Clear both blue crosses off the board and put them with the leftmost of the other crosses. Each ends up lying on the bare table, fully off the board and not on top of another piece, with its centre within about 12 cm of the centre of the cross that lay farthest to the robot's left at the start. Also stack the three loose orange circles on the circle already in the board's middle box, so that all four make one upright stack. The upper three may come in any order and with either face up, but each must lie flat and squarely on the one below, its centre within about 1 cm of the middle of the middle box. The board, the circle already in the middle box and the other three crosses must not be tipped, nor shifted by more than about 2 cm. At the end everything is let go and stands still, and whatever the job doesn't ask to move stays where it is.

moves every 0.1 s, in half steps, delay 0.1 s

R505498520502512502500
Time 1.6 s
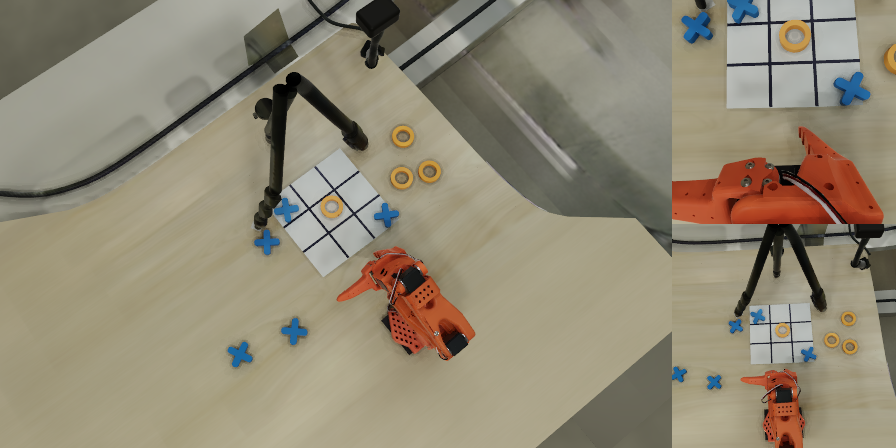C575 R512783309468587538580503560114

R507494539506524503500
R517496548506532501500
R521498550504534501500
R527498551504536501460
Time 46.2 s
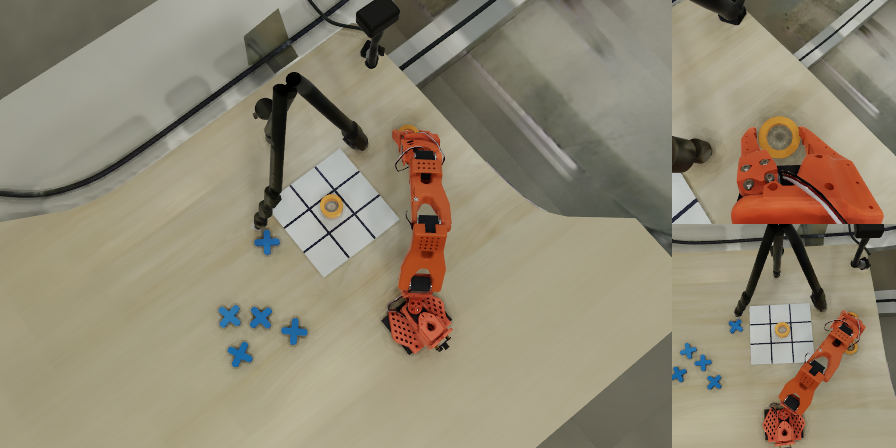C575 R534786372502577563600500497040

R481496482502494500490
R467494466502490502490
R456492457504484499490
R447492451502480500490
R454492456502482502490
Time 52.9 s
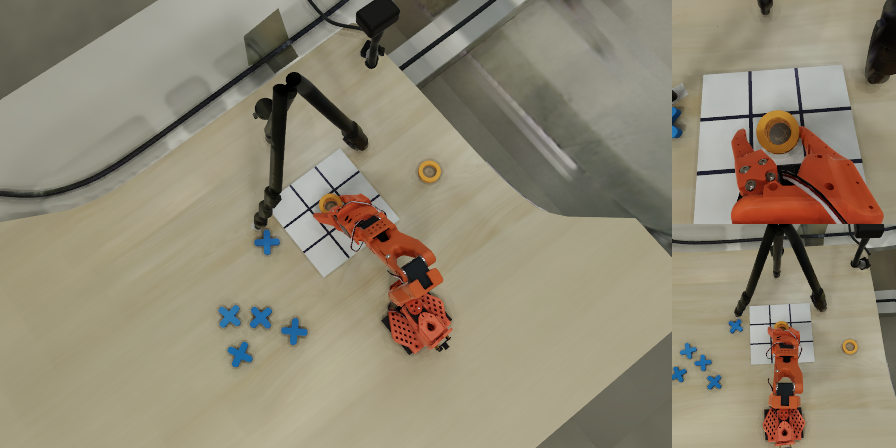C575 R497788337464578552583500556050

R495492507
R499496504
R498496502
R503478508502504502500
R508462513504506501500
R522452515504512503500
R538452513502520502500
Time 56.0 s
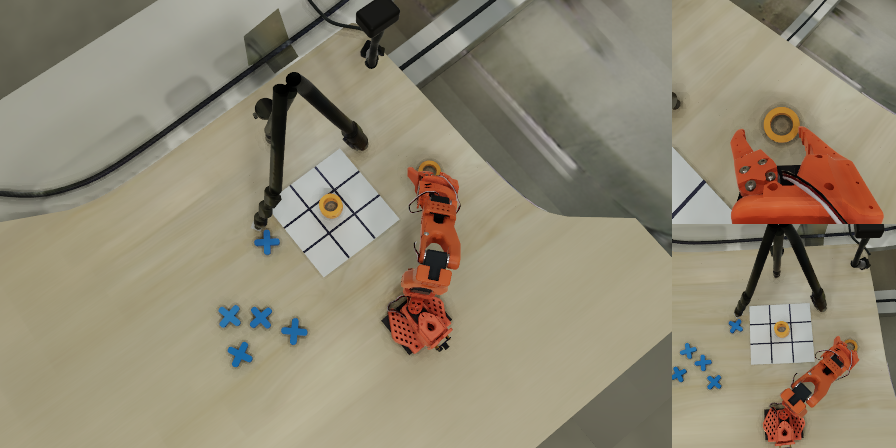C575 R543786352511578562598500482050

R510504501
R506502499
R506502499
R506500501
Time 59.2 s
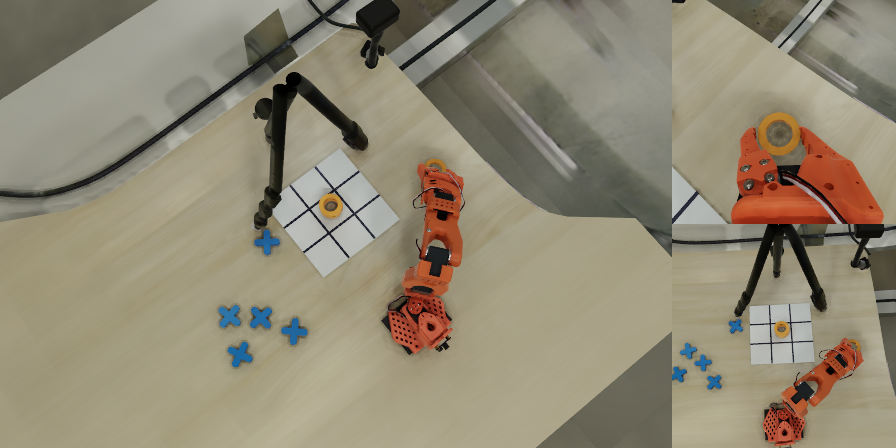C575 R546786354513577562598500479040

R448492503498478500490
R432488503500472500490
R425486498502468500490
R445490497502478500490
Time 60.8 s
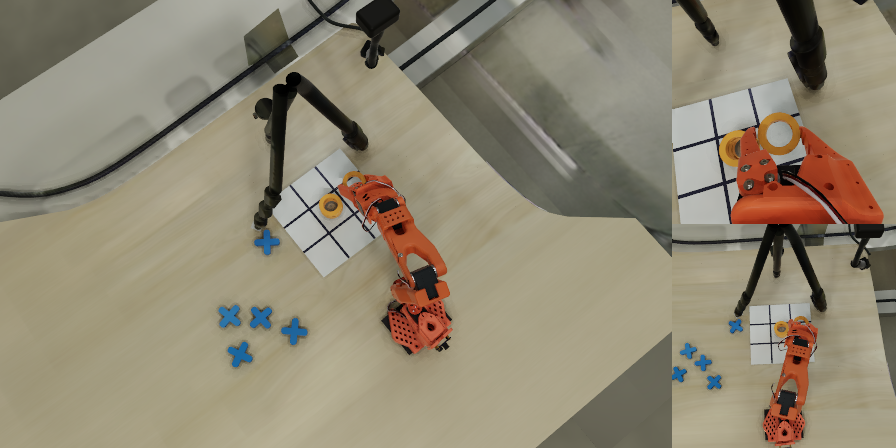C575 R506778344474577558591500540040

R469508478500482500490
R471516478500484500490
R471516480500484500490
R478514483500486500490
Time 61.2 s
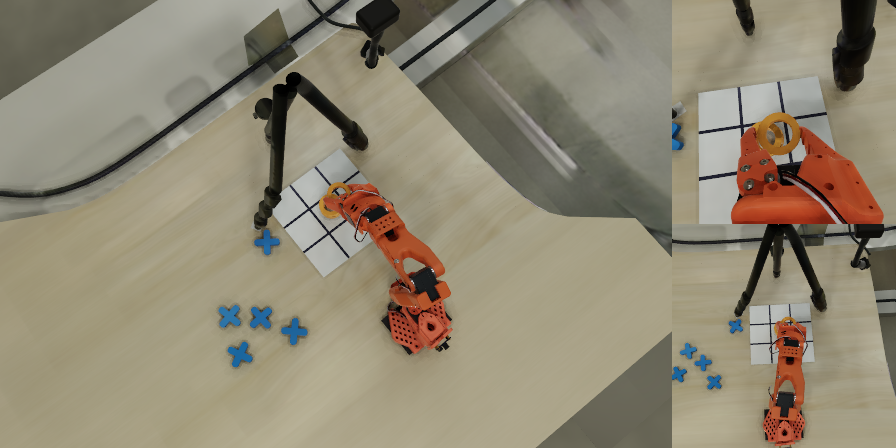C575 R499779340467577555586500551040

R482512486500490500490
R489514491498494500490
R493516495
R496516497
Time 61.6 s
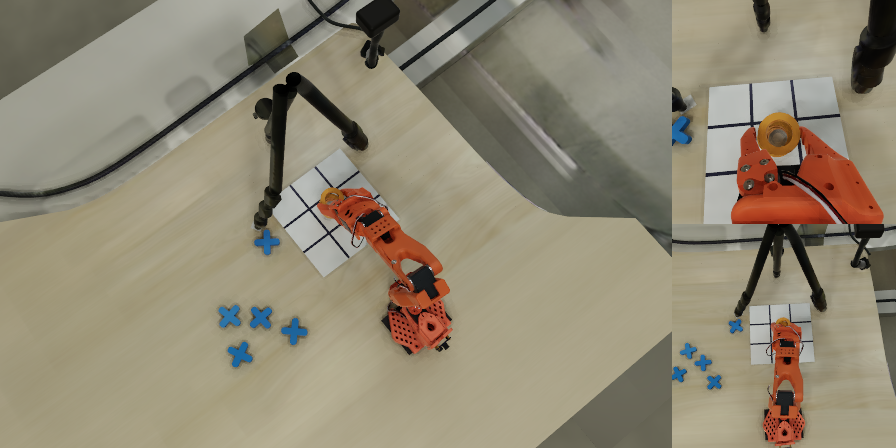C575 R497782338465577553583500555040

R496516497
R495518495
R497512494
R497506496
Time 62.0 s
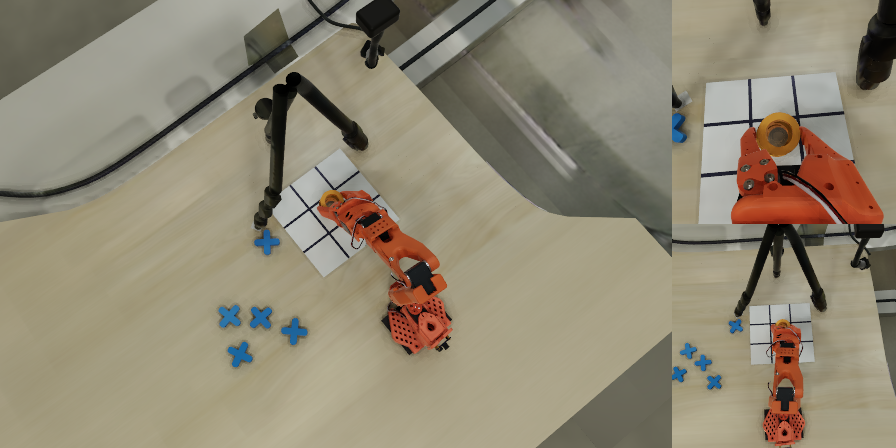C575 R497784338464577553583500556040

R496502499
R496502499
R496502497
R496502499
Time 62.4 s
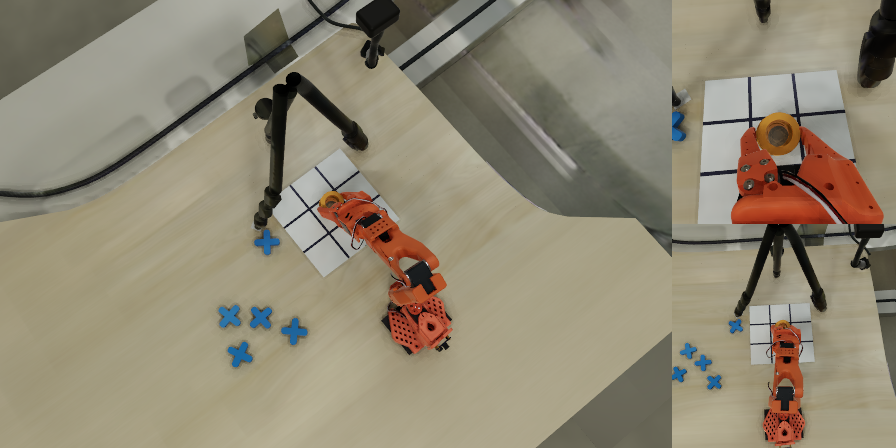C575 R497785338465577553583500556040

R496500499
hold
hold
hold
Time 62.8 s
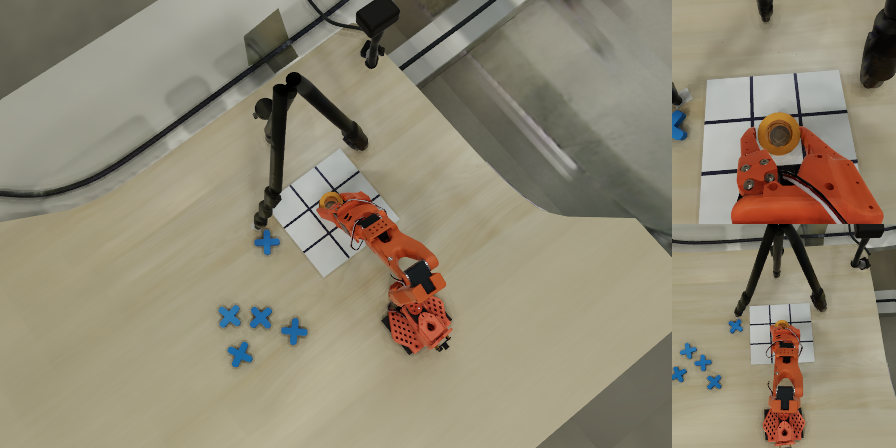C575 R497785337464577552583500556040

hold
R500498500500500500514
R500500500500500500512
R500500502500500500509
hold
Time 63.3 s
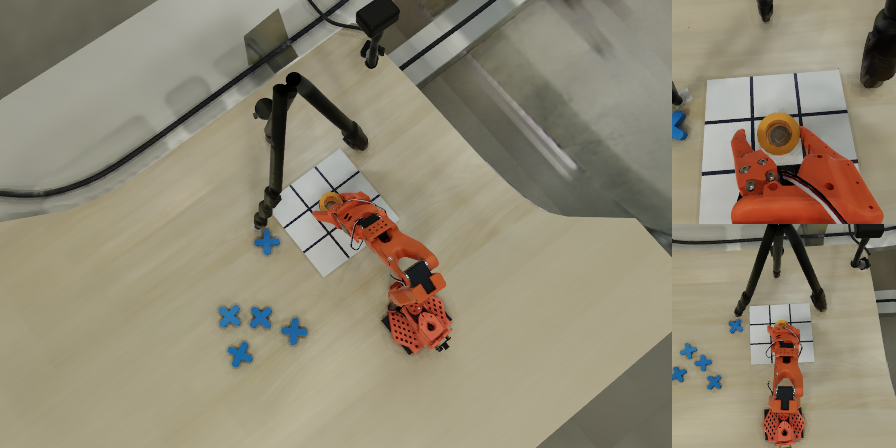C575 R496785337464577552583500556050

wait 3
R504484503500502500500
R509464509502506500500
R514448498
R518442481502502500500
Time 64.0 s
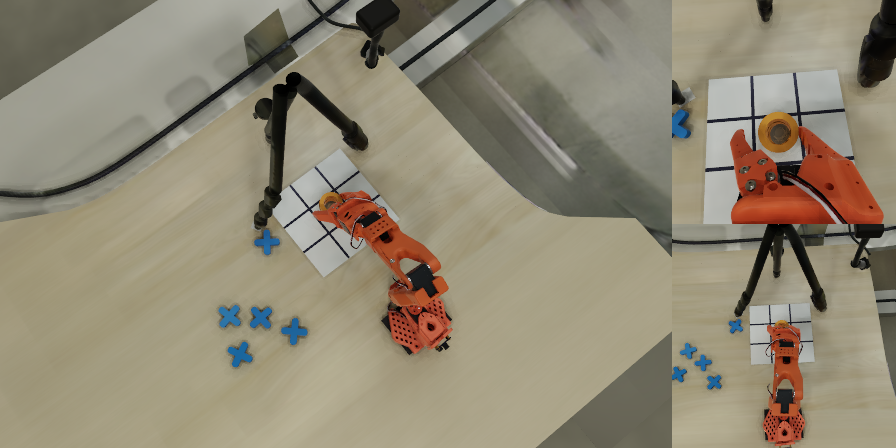C575 R497782337465579551583500556051

R527438464495502495500
R534434453491502493500
R531442458493502495500
R526456466493502495500
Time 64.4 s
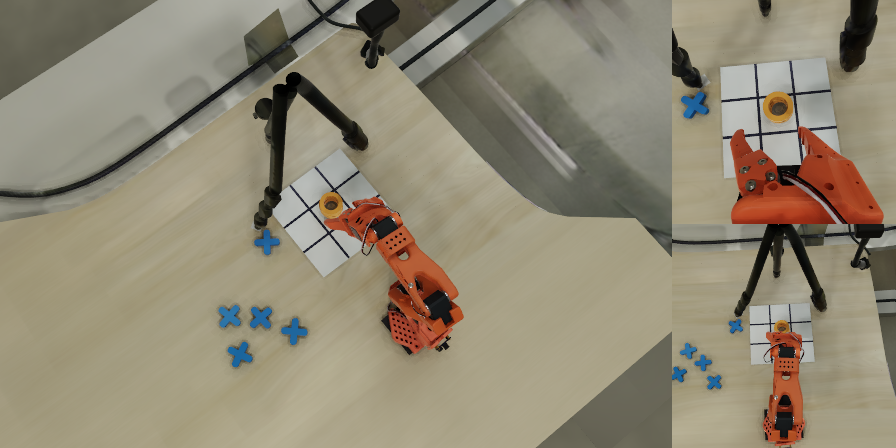C575 R503771328470584546584500555051

R514476484
R504490497
R502496500
R504496501
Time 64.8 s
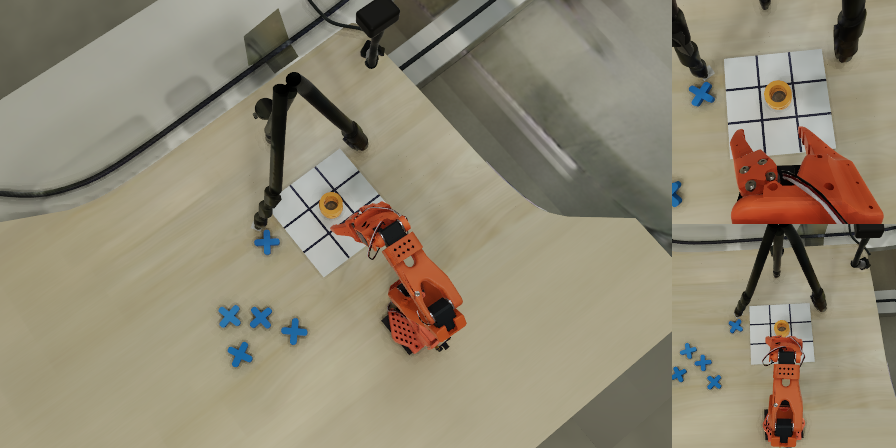C575 R506767325472586543584500554051

R502498502
R502496502
hold
hold
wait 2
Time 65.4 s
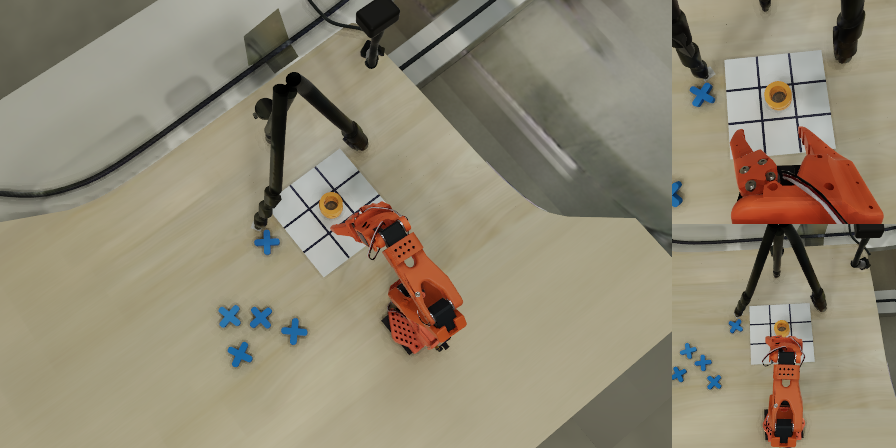C575 R506766325472585544584500554051

hold
hold
hold
hold
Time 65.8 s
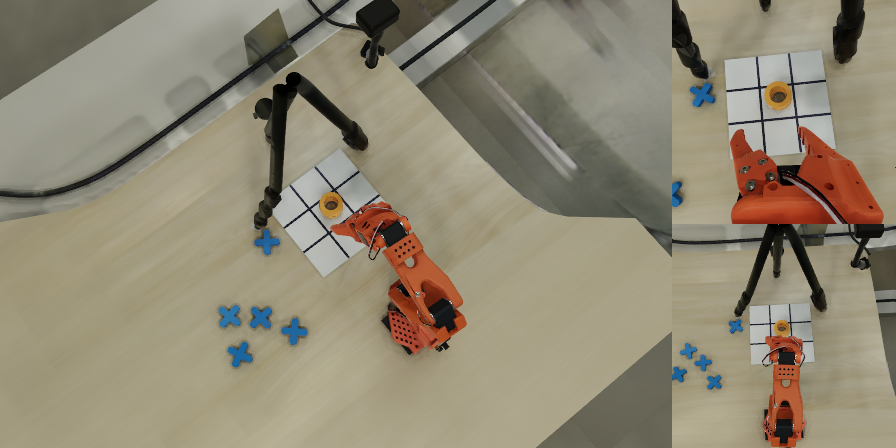C575 R506766325472585544584500554051

hold
hold
hold
hold
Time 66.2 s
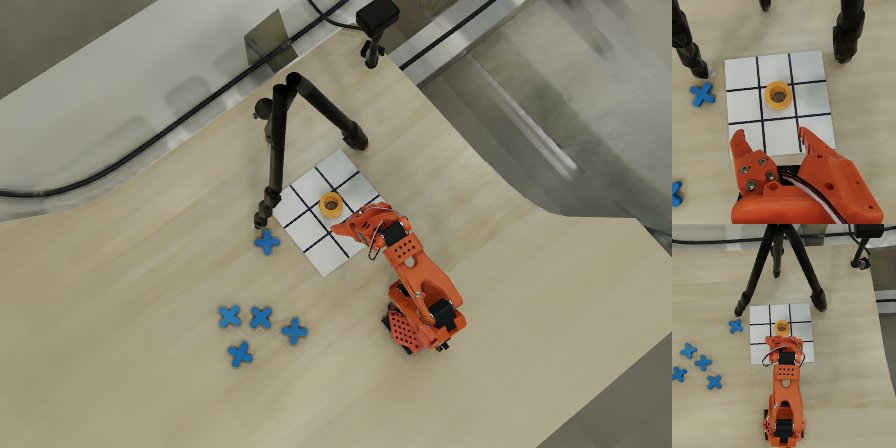C575 R506766325472585544584500554051

hold
hold
hold
hold
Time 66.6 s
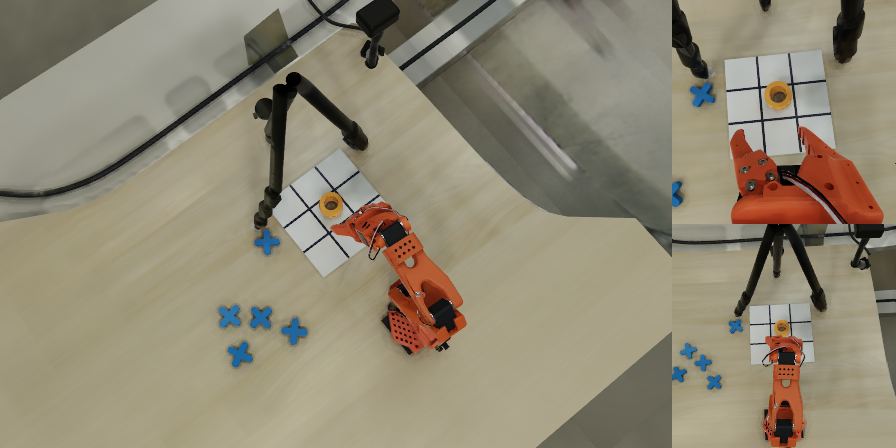C575 R506766325472585544584500554051

done
